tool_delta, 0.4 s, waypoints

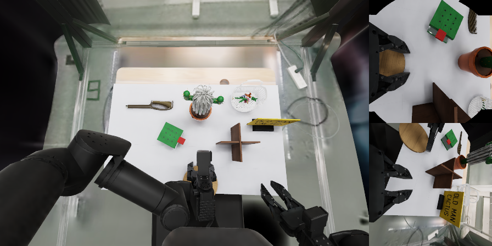R 294 638 -117, -20 77 61, 96 3 28, 34. L 44 715 -48, 1 94 35, 100 -1 -2, 60. Camera 729, -3 98 19, 100 3 0

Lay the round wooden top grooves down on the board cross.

R500500500500500500501 L479501491500499500499
